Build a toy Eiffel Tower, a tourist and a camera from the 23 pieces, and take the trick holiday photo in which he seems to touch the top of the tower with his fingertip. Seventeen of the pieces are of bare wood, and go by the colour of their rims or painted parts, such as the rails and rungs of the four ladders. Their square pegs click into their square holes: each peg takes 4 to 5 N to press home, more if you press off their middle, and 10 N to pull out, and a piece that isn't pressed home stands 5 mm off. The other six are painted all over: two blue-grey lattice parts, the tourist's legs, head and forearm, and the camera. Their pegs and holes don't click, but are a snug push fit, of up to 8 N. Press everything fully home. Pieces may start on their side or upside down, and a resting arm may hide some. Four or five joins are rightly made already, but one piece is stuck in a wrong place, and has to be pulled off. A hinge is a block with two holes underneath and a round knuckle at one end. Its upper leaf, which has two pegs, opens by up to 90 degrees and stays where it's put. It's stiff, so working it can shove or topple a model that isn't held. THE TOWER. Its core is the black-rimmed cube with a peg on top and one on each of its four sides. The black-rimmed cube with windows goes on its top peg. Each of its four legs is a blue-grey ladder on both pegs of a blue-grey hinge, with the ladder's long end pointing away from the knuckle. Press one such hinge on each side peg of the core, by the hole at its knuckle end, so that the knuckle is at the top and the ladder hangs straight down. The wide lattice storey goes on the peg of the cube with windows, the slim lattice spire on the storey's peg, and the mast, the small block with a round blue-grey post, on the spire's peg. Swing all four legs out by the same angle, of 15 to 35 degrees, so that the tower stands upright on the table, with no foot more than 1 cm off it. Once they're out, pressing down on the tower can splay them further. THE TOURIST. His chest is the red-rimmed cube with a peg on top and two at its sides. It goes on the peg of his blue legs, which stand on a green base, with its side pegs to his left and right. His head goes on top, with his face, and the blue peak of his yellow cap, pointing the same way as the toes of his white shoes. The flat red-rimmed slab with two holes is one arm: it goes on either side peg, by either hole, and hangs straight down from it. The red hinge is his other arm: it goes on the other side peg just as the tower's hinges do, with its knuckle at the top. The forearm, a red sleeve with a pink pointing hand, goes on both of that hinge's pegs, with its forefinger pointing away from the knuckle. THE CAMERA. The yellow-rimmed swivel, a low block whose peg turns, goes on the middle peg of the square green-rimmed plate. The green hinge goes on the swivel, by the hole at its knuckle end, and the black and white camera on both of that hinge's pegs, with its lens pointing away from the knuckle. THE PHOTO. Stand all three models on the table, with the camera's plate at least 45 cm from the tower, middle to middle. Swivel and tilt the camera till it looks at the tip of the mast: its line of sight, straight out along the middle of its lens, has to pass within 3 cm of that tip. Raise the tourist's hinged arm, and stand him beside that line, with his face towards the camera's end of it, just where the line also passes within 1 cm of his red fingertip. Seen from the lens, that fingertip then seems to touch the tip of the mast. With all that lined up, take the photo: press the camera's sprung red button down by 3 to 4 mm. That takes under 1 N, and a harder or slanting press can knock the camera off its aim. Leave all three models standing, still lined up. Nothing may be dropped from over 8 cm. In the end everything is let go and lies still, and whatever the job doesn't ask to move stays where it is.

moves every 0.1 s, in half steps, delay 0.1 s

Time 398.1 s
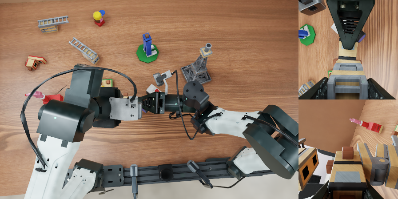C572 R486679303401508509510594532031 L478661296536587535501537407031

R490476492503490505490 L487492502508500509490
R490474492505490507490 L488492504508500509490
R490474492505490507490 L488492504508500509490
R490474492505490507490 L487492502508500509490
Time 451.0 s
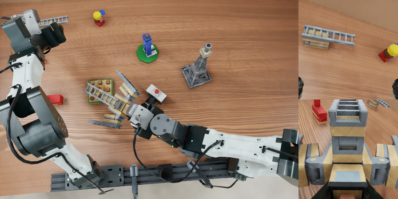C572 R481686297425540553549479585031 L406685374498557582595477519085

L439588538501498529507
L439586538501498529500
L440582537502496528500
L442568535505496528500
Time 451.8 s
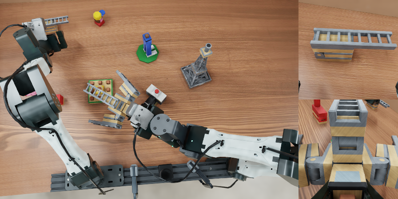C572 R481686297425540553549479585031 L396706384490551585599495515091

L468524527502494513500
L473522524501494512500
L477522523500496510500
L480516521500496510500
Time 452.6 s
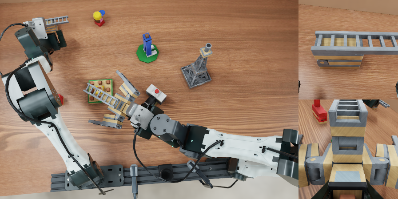C572 R481686297425540553549479585031 L393710388488550586599497515091

L484512516500494507500
L486510512500494507500
L486510512500494507500
L485510510500496507500
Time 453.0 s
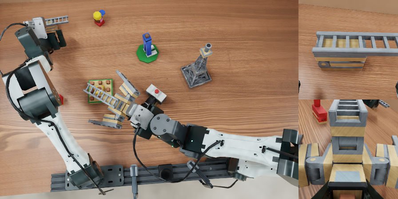C572 R481686297425540553549479585031 L393710389488550586599497516091

L486510512499496506500
L486510512499496506500
L488510511500496507500
L487514509499496506500
L488514508499496506500
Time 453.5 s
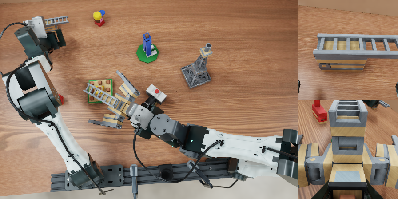C572 R481686297425540553549479585031 L393710389488550586599498516091

L490514510499496506500
L490514510499496506500
L488514508499496506500
L485518510497494507500
L483524514496494508500
L481532528497494507500
L481536535497494507500
L484532530496496505500
L488528528496496505500
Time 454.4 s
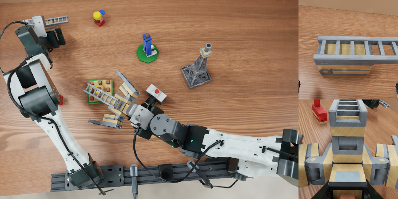C572 R481686297425540553549479585031 L391713392487550585599498516091

L486522529499496506500
L488522528499494506500
L490526524498494504500
L490526521498494504500
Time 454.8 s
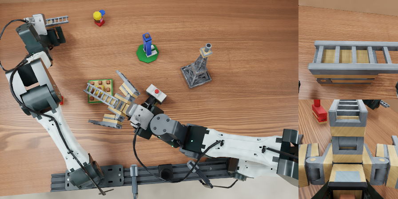C572 R481686297425540553549479585031 L390714396487550586599498516091

L489524522498494504500
L487524524498494504500
L489522520498496504500
L490520514499496506500
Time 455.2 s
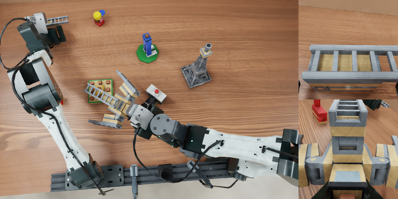C572 R481686297425540553549479585031 L390715398487550586599499516091

L491518508499496506500
L491516508498496504500
L491516508498496504500
L491516508499496506500
L491516508499496506500
L491516508499496506500
L491516508499496506500
L491516508499496506500
L491516508499496506500
L493514507
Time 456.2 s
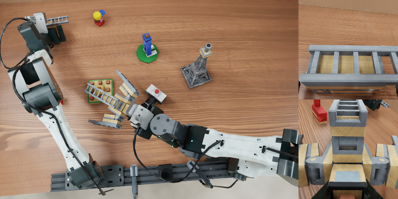C572 R481686297425540553549479585031 L389717398486551585599499517091

L496506505
L496498505
L496494505
L498494504
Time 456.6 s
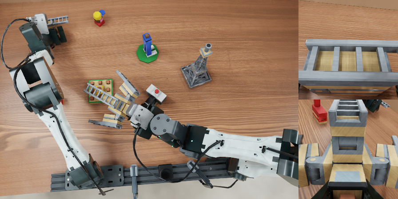C572 R481686297425540553549479585031 L389718398485551585598500517091

L498496504
L498496504
L498496504
hold
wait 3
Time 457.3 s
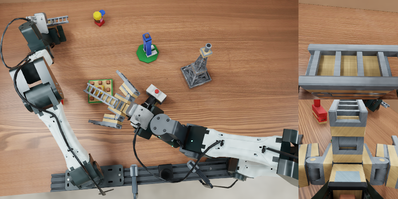C572 R481686297425540553549479585031 L389717399484550585598501518091

hold
hold
L500500500500500500460
L500500500500500500460
L500500500500500500477
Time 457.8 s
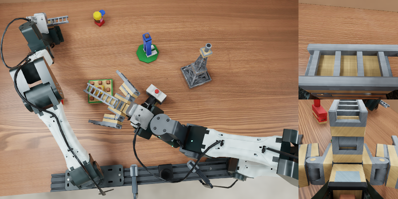C572 R481686297425540553549479585031 L389717399484551585598501518063

L500498500502500499486
L500498500502500499486
L500500500500500500486
hold
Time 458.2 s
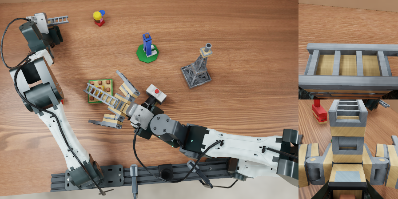C572 R481686297425540553549479585031 L389717399484550585598501518063

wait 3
R516492506500504500490 L499474503503500501490
R531484510499508503490 L501450504
R556472517499514503490 L507438495500498500490
R575458524501518504490 L513428484499496498490
R587458527501522504490 L533428467500488500490
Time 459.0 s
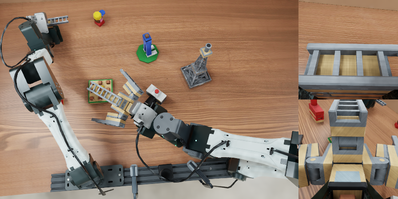C572 R489682300428541557553479582031 L390716397484554583598501518063

R587462527499522506490 L550430453503480501490
R567476519498518504490 L545438459504480499490
R552486515497514502490 L544450455505476497490
R543492509498512501490 L542456444505470497490
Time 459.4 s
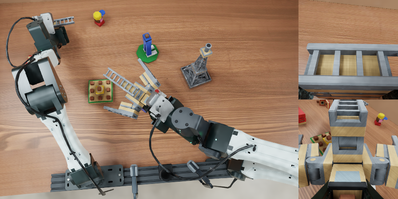C572 R498677303432539562560479578031 L399713393479555581597502523063

R538492510498510501490 L538462439504470495490
R526494506498508501490 L539458437506468498490
R517506503 L546456436509466499490
R510510500 L542460437508468497490
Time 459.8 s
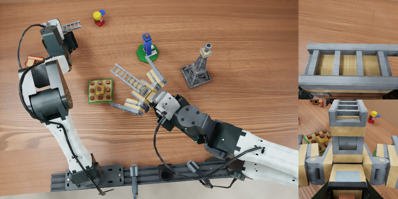C572 R502676304435540564562479576031 L408712383469556577594503535063

R510508500 L539462434510466498490
R509508499 L537462431512464499490
R509508499 L530464431512466499490
R509508499 L528476439513468501490
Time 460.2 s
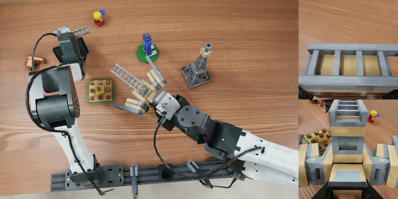C572 R502676304435540565562479575031 L417712374460555573589503546063

R509508499 L520484445513470501490
R507508500 L515494448510472500490
R507506500 L504500461509480499490
R504504499 L495498475510484498490
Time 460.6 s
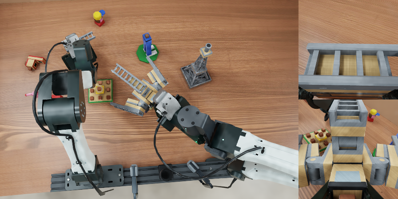C572 R502676304435540565563480575031 L423714368453553571584503554063

R504502499 L490502482509488499490
R504502499 L491514480503490498490
R504502499 L491524477499492498490
R504502499 L493532476496494498490
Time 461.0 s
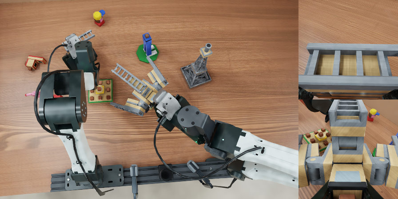C572 R502676304435540565563480575031 L422713369451549572583501556063

R504502499 L493532476496494498490
R504502499 L494528477496494498490
L494524477498494497490
L494520480498494497490
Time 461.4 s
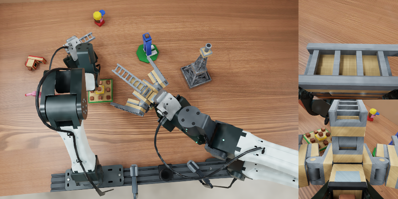C572 R502677304435540565563480575031 L422715369450549572583501556063

L495518479498496497490
L495516479
L495514479
L496514481
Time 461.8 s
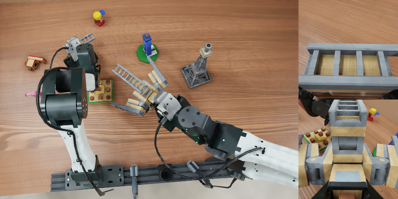C572 R503677304436540565563480575031 L422716369450549572583501556063

L496514481
L496514481
L496512481
L496512481
L499508484
L498506487
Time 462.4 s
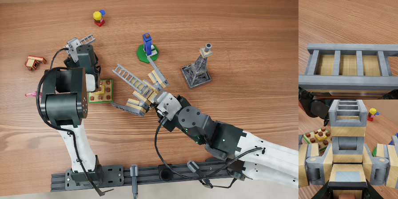C572 R503677304436540565563480575031 L422717368450550571583502556063

L498506487
L499506488
L499506488
L496504488
L496504488
L499504488
L499504488
L498504490
L496504488
L496504488499496498533
L499504488499496498533
L498504490501496497520
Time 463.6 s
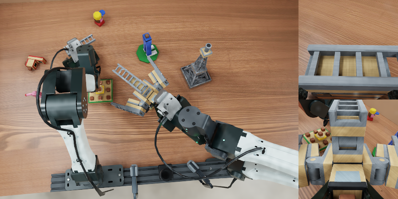C572 R503677304436540565563480575031 L422717367450550571582501557094

L496504488
L496504488
L496504488
L505492482500498500500
L516480477500500500500
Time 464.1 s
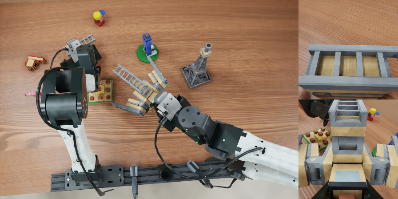C572 R503677304436540565563480575031 L422718366450551570582502557094

L525460463
L534434454503500498500
L516404477509494482500
L494390502512488468500
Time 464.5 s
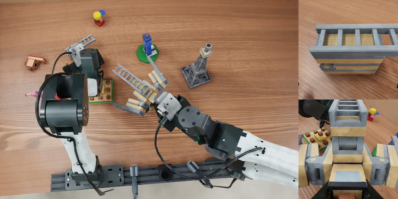C572 R503677304436540565563480575031 L427714360452555568583503556094

L485394517515484458500
L485396527519480453500
L490410524516480453494
L493420522515478451494
